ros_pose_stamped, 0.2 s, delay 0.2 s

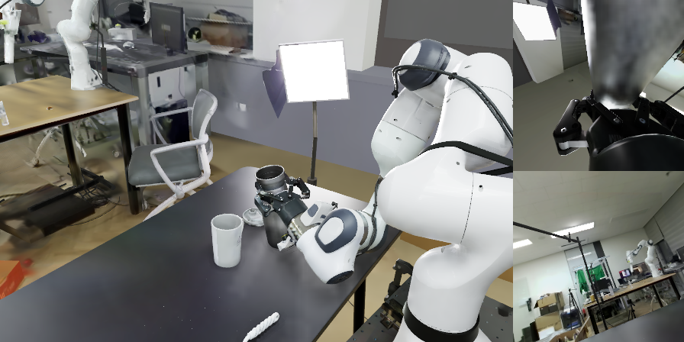R 561 -189 211, 90 -28 34, 35 92 -19, 80. Camera -163 629 757, 62 -66 -43, -73 -69 0
pose: {position: {x: 0.5606, y: -0.1893, z: 0.2114}, orientation: {x: 0.027, y: 0.574, z: -0.203, w: 0.793}}
gripper: {position: 0.0796}

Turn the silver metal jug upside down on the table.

pose: {position: {x: 0.5430, y: -0.1917, z: 0.2032}, orientation: {x: -0.236, y: 0.614, z: -0.456, w: 0.599}}
gripper: {position: 0.0396}
